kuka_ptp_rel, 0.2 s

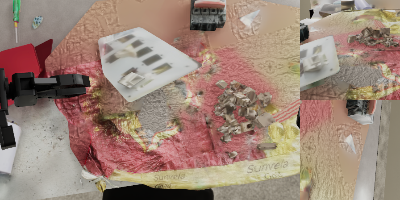R joints 22 -9 -30 -153 9 68 53, 369 -338 172, 78 21 -59, 26 -97 0, 103. L joints -21 81 -44 -97 -47 -49 17, 359 217 137, 29 -86 -41, -13 39 -91, 44. Camera 164 14 846, 24 5 -97, 10 -99 -2

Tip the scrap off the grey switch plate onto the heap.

L: PTP_REL {A1 0.02, A2 -0.05, A3 -0.01, A4 0.02, A5 -0.06, A6 0.02, A7 0.01}
L: GRIP(45.0)
